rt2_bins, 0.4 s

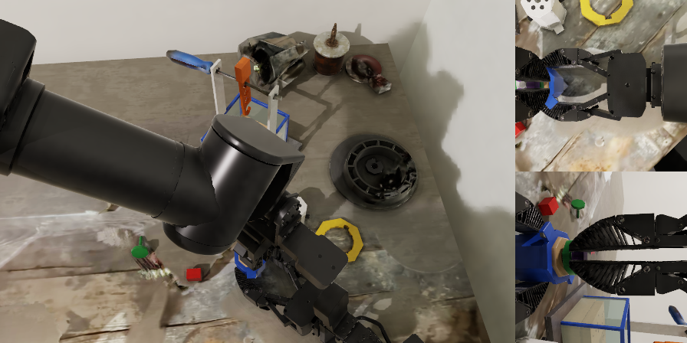R 386 108 35, 53 83 -17, 84 -54 0, 53. L 374 92 106, 0 0 -100, -84 54 0, 7. Camera 150 59 777, 50 8 -86, 15 -99 0

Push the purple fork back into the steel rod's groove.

0 128 128 128 128 127 128 70 128 129 127 129 128 129 192
